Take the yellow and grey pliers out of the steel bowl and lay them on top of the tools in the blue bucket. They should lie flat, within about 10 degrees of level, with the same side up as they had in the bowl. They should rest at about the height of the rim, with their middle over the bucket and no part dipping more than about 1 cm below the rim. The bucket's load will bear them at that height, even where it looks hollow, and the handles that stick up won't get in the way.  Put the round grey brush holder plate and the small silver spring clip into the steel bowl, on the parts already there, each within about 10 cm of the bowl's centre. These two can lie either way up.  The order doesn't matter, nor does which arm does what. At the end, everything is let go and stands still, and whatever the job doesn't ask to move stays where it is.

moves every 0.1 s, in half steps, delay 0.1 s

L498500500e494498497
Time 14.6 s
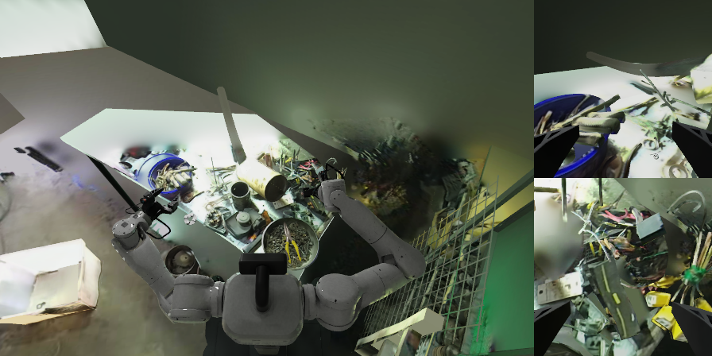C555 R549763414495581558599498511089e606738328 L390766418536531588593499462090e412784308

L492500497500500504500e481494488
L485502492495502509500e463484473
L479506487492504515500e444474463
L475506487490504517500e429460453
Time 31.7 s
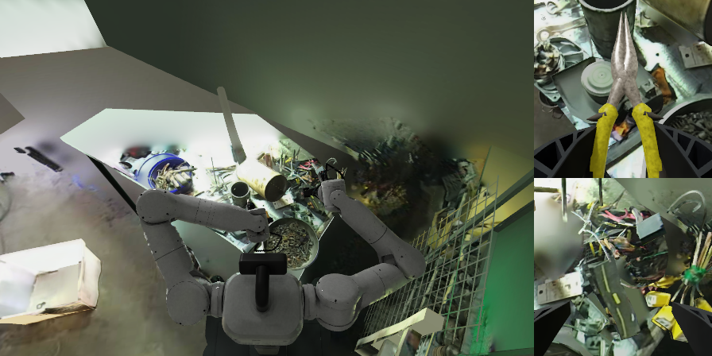C555 R549763414495581558599498511089e606738328 L478775384490590543597500522054e410691357

L432486530
L432488530e441498453
L432492530e445502453
L430494530502496500490
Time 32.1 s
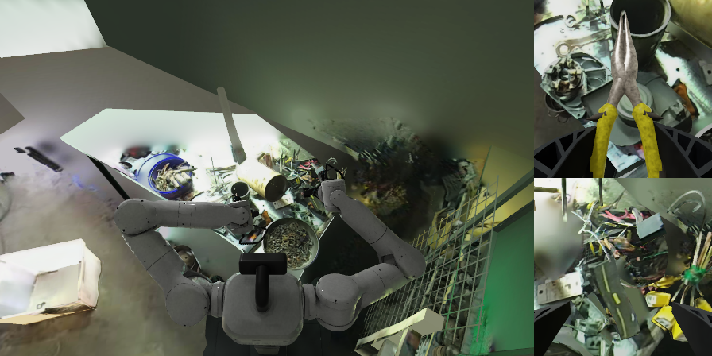C555 R549763414495581558599498511089e606738328 L464773390490590543597500522054e397692348

L432498530
L432500530
L431500534
L431500534
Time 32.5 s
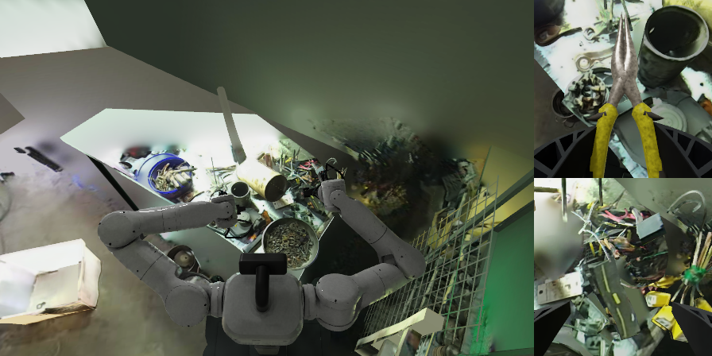C555 R549763414495581558599498511089e606738328 L451773396489589544597501523054e387696339

L433500534502494498490
L433502536
L433502536
L433502536e483508470
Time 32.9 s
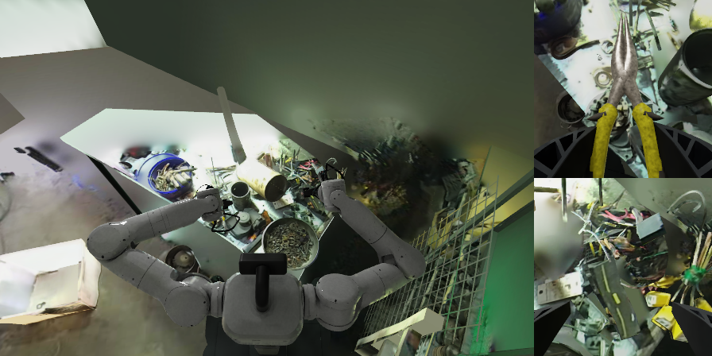C555 R549763414495581558599498511089e606738328 L438773402489589544597500524054e380700332

L435500538e487504476
L435496540
L434498542
L437502541500496500490
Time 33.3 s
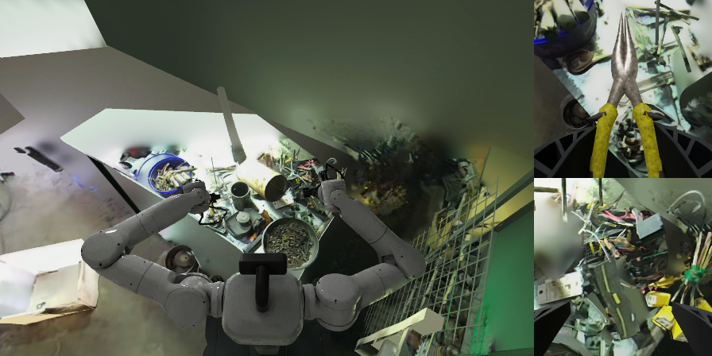C555 R549763414495581558599498511089e606738328 L425773410489589544597500524054e377702326

L437502541
L439504541
L436504543
L438504543
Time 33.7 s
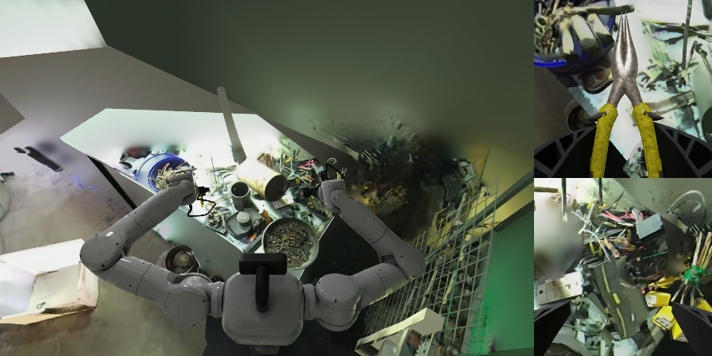C555 R549763414495581558599498511089e606738328 L413774419489589544597500525054e376704325

L438504545
L440504545500496500490
L440504545
L442506545
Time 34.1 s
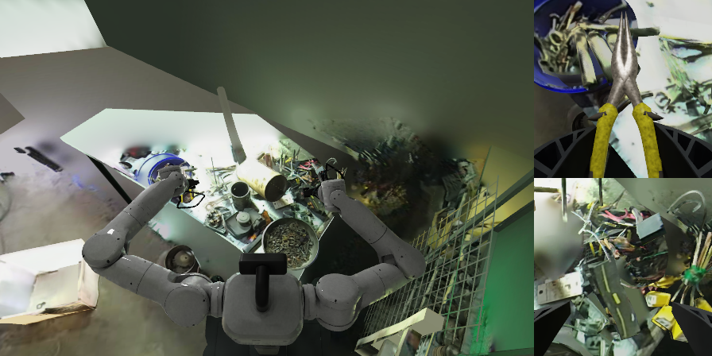C555 R549763414495581558599498511089e606738328 L401774428489589544597499526054e377704327

L444506544
L449506542
L451508542
L451510540
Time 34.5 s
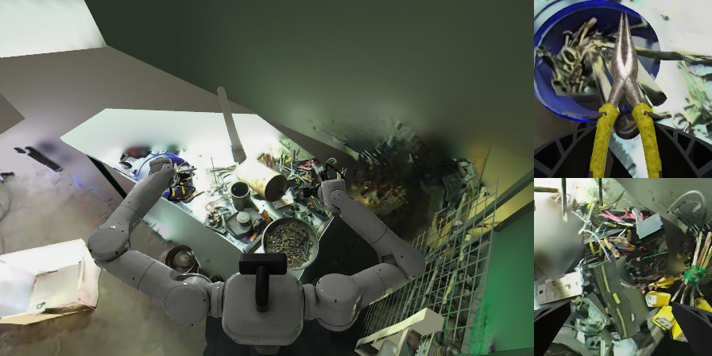C555 R549763414495581558599498511089e606738328 L391775436489589544596499526054e379703332

L453510539
L457512539500498502490
L461514538e526494537
L464516534e528496536
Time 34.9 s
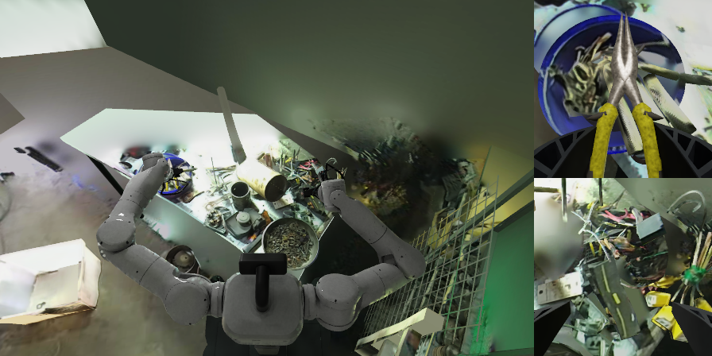C555 R549763414495581558599498511089e606738328 L382777444489589544596499527054e383704338

L460520531
L462526530
L469536522498498502490
L476538515
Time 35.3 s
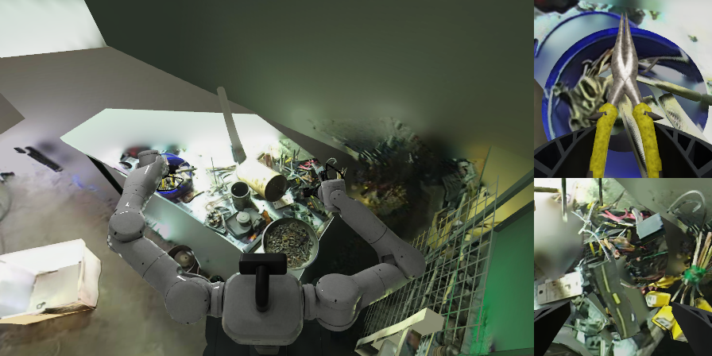C555 R549763414495581558599498511089e606738328 L375781451488589544596499527054e388705344

L482534512
L487522507e518496518
L494520503e516492514
L494512503
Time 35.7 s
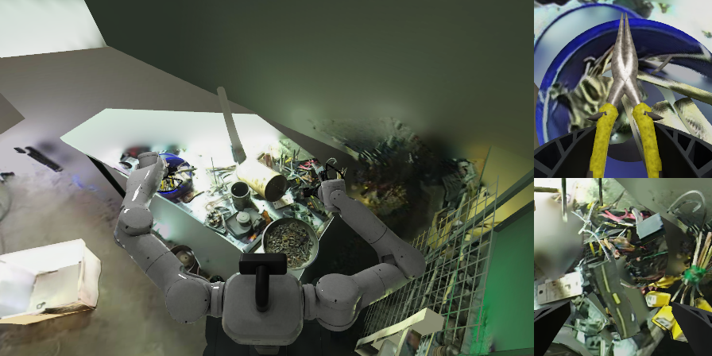C555 R549763414495581558599498511089e606738328 L372788452488590543596499528054e391707348

L497512506
L498514504
L498514502
L496512502
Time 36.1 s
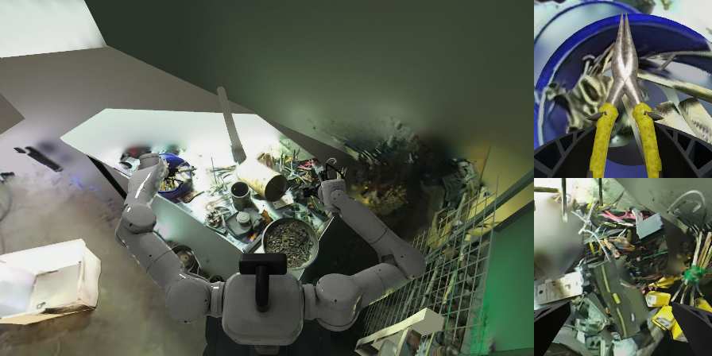C555 R549763414495581558599498511089e606738328 L372790453488589543596500528054e392707350

L496512502e511492509
L498510502e513490510
L496500503502498502520
L498496504502498500519
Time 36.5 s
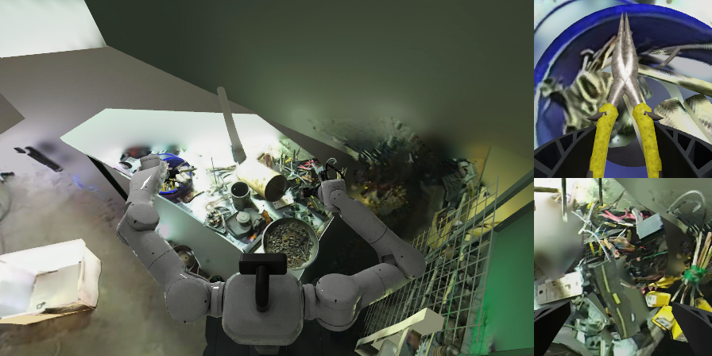C555 R549763414495581558599498511089e606738328 L371793453488589543596500528055e394707351

L500498502500500500515
hold
hold
hold
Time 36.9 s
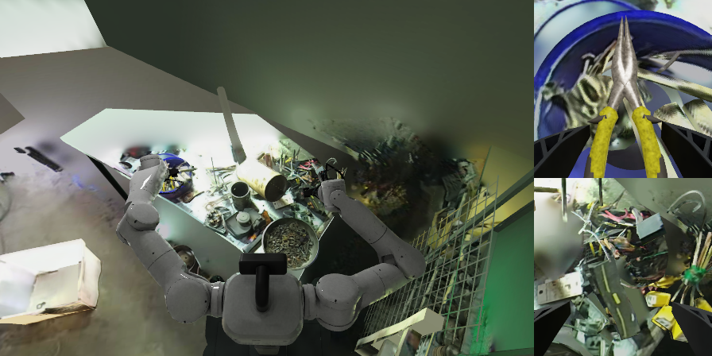C555 R549763414495581558599498511089e606738328 L371792454488589544596500528071e394706351

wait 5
L513468490498504500500
L527438479498508500500
L537436478500510500500
L541454475500508500500
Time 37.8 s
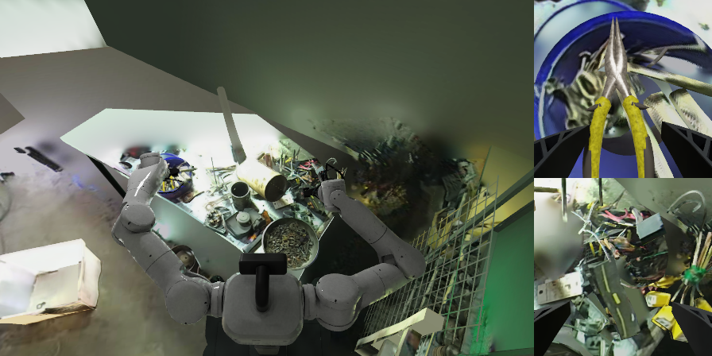C555 R549763414495581558599498511089e606738328 L375786450489590542597501525071e392702348

L548478472498508498500
L554488472498508498500
L558498471498508498500e494474481
L564500471498508498500e498474484
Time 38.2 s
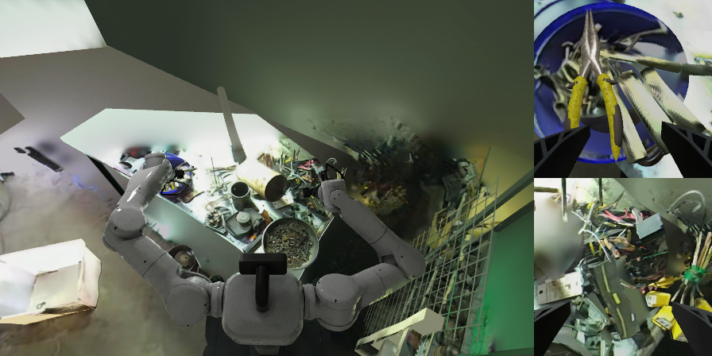C555 R549763414495581558599498511089e606738328 L384783444491591541598501519071e389697343

L566502474498510500500
L571502480498510500500
L570504484496508500489
L574502491498510498489
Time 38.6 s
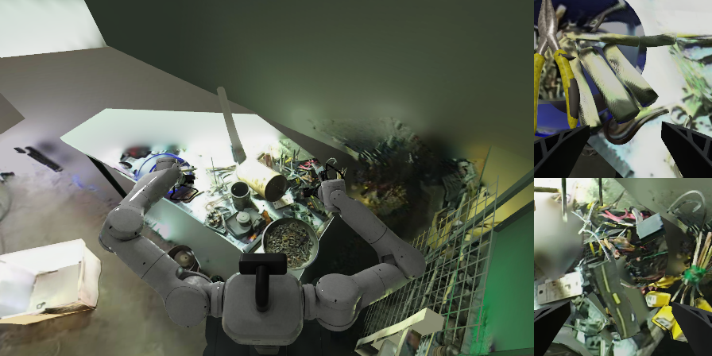C555 R549763414495581558599498511089e606738328 L397785439494592539599501514070e389694341

L573512495498510498486
L567524494498510500491
L555546495496510500488
L543558495496510500491
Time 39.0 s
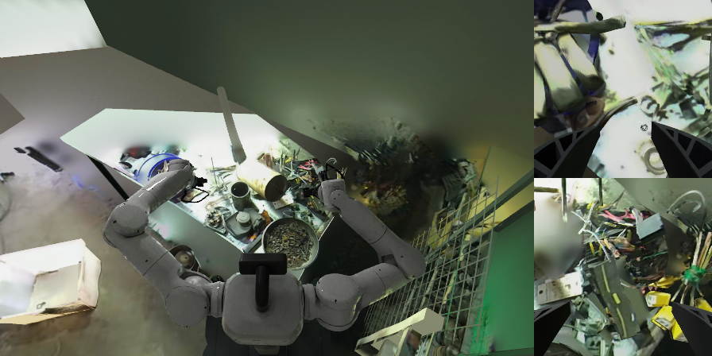C555 R549763414495581558599498511089e606738328 L410788438497593537600501507052e392693344

L522538499498506500495
L512536499498504500492
L508538503500504498492
L508542499498506500495
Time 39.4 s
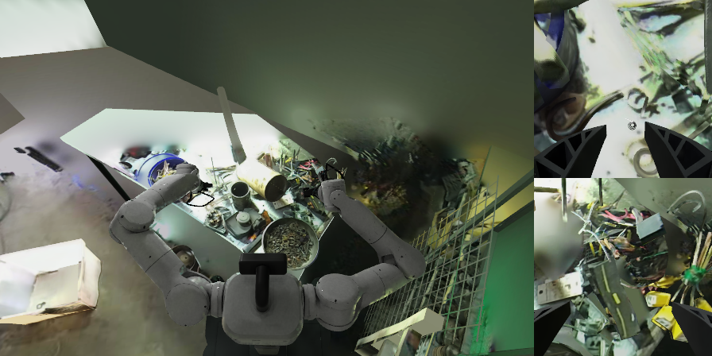C555 R549763414495581558599498511089e606738328 L415797437499593536600500502041e394696348

L506526499
L506520501500502500493
L504520502500502498493
L502518502
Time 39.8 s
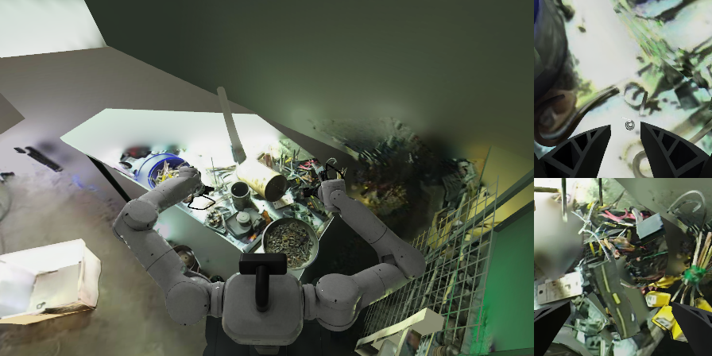C555 R549763414495581558599498511089e606738328 L415803437500594535600500500034e395698350

L502514502500502500500
L504512502
L504512502
L502510502500502500500
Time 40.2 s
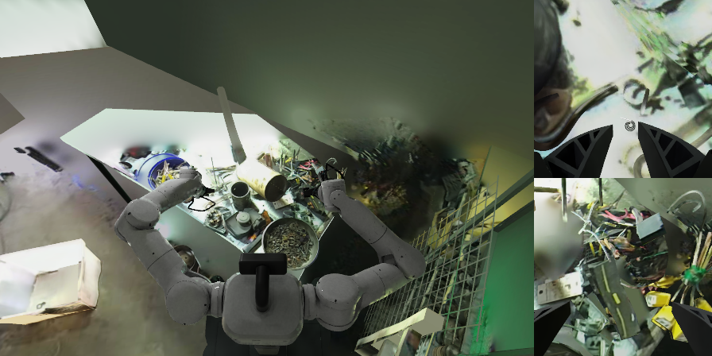C555 R549763414495581558599498511089e606738328 L415806437500594534600500499032e396700351

L502510502
L502508502
L502504502
L502500504
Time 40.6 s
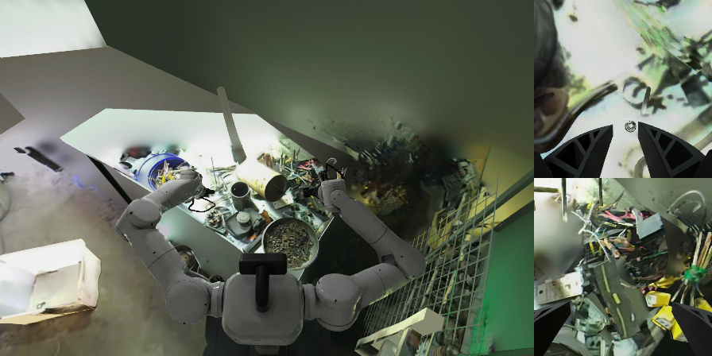C555 R549763414495581558599498511089e606738328 L415809437500594534600500498032e396701352

L504498502
L504498502
L504498502
L504498502
L504498502
L504498502
L502498502
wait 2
L502512500
L502526500
L502534498
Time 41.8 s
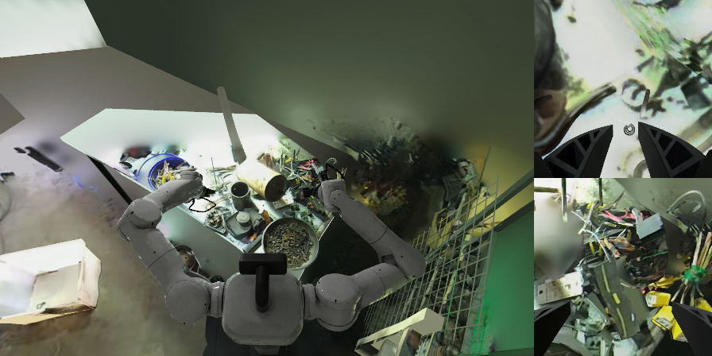C555 R549763414495581558599498511089e606738328 L416810437500594535600500498032e396702352

L500532498
L500524498
L500514500
L500506500500502500468e509496507
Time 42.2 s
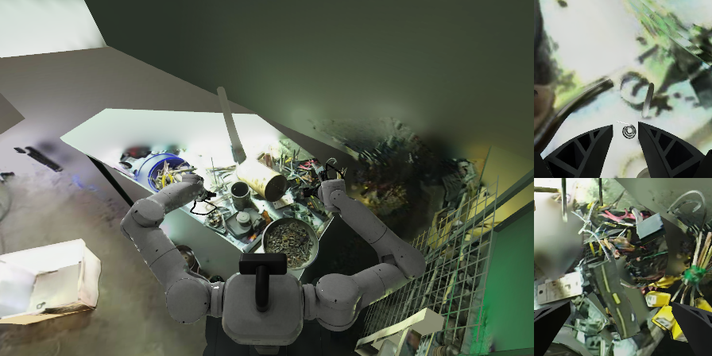C555 R549763414495581558599498511089e606738328 L416815437500594534600500498032e397705354

L500502502500502500469e509494505
L496498502500500500482
L496498502500498500489
L496498500500498500489
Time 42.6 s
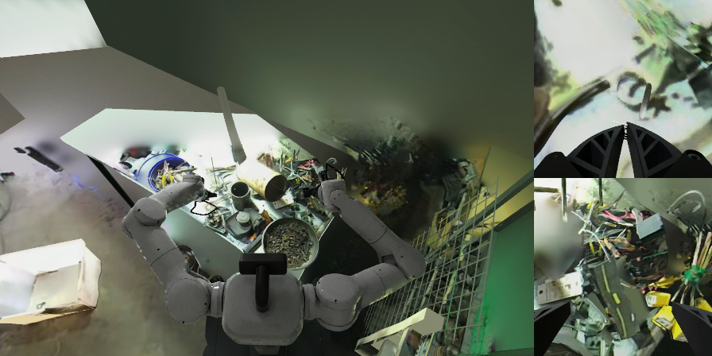C555 R549763414495581558599498511089e606738328 L417816437501594534600500497012e399704354

L496498500500500500489
L496486500
L496476500
L496458500
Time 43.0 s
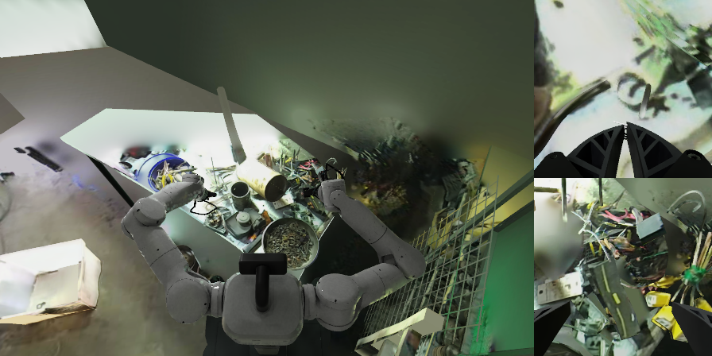C555 R549763414495581558599498511089e606738328 L416814437502594534600500497012e398703354

L496446500
L496462502
L498486502
hold
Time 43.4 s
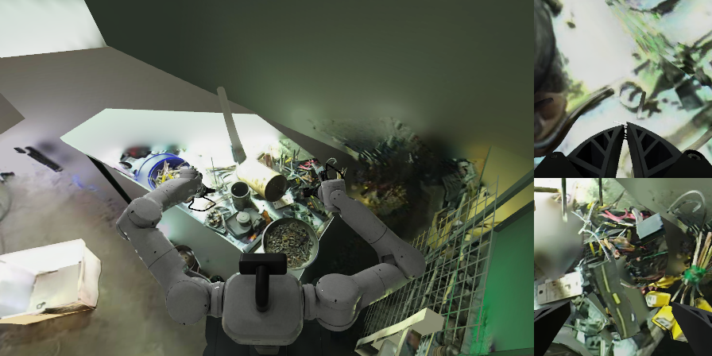C555 R549763414495581558599498511089e606738328 L416807438502594535600500497012e397699351

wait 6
L520476482500502500490
L541452465500506500490
L551442464500508500490
L546446467502508500490
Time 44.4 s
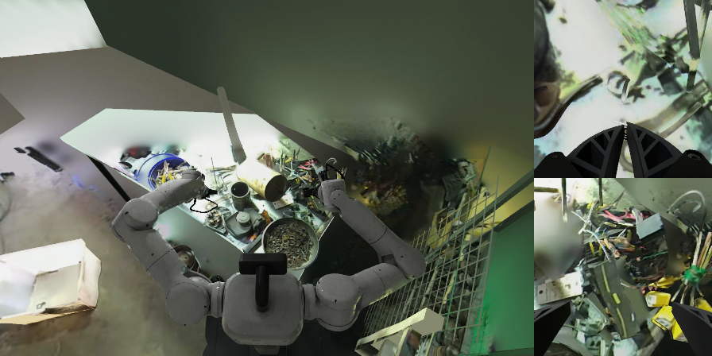C555 R549763414495581558599498511089e606738328 L421802432502594533600500495012e395696349

L546454467502508500490
L546456465502506498490
L550458466502506498490
L552460466502506498490
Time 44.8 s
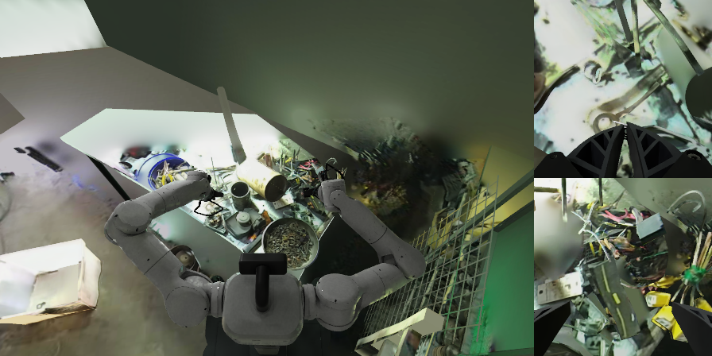C555 R549763414495581558599498511089e606738328 L430793424503594533600500490012e394690344

L557466465502508498490
L557468465502508500490
L559474463500508500490
L563476463502508500490
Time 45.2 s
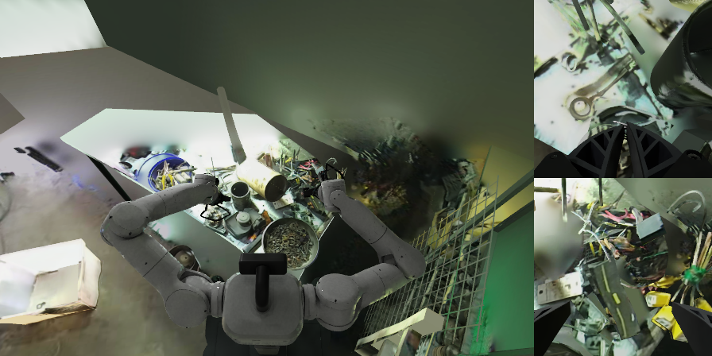C555 R549763414495581558599498511089e606738328 L441788416505594533599500486012e394685341

L563484461502508500490
L563488461500508500490
L563494461500508500490
L563496463502508500490
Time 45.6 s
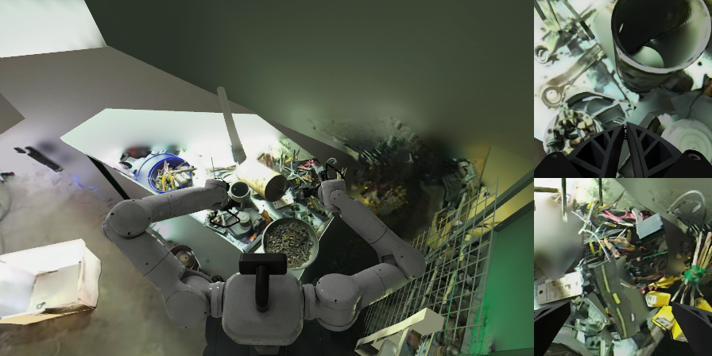C555 R549763414495581558599498511089e606738328 L453785408506594533598500481012e398682342

L563498461502508500490
L565498462500508500490
L565498462500508500490e524500521
L565500463500508500490e523506523
